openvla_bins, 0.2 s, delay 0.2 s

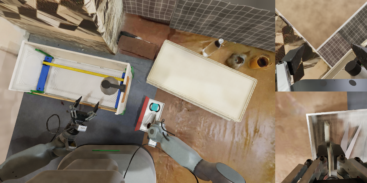R 109 244 1097, 2 8 100, -95 -32 4, 8. L -223 40 725, 54 -81 -20, 71 31 63, 89. Camera 1137, -2 -9 -100

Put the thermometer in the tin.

128 128 128 128 128 128 0 128 128 128 128 128 128 222
